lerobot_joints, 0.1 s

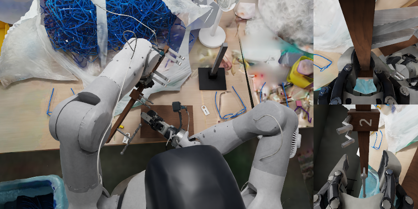R joints -162 78 125 -126 62 -32 -63, 351 106 166, 56 83 1, 30 -19 -94, 60. L joints 131 89 -114 -81 -69 -9 -60, 467 114 199, 5 0 -100, -56 -83 -3, 17. Camera 45 54 1144, 34 0 -94, 2 -100 0
{"right_j1.pos": -161.9, "right_j2.pos": 77.6, "right_j3.pos": 124.7, "right_j4.pos": -125.7, "right_j5.pos": 61.8, "right_j6.pos": -31.8, "right_j7.pos": -62.9, "right_grip.pos": 47, "left_j1.pos": 130.6, "left_j2.pos": 89.1, "left_j3.pos": -114.1, "left_j4.pos": -80.9, "left_j5.pos": -69.5, "left_j6.pos": -9.4, "left_j7.pos": -59.7, "left_grip.pos": 14}

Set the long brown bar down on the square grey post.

{"right_j1.pos": -161.9, "right_j2.pos": 83.1, "right_j3.pos": 125.6, "right_j4.pos": -120.3, "right_j5.pos": 66.1, "right_j6.pos": -34.8, "right_j7.pos": -61.6, "right_grip.pos": 48, "left_j1.pos": 130.6, "left_j2.pos": 89.1, "left_j3.pos": -114.1, "left_j4.pos": -80.9, "left_j5.pos": -69.5, "left_j6.pos": -9.4, "left_j7.pos": -59.7, "left_grip.pos": 0}
